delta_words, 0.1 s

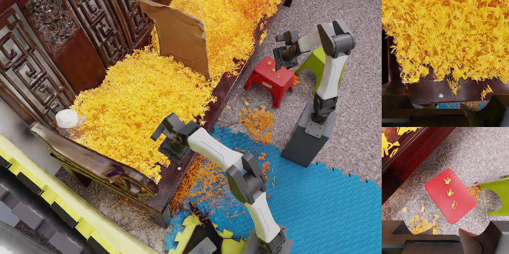R 463 1301 1100, -10 88 46, 98 0 21, 55. L -41 1178 549, -31 93 17, 51 1 86, 53. Camera 1592, 0 86 50, 100 0 0

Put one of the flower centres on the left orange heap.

R left 3 up 13 near 3 tipaway 1 cw 1 close 1 L right 3 down 9 away 8 tipnear 1 tipright 2 open 1
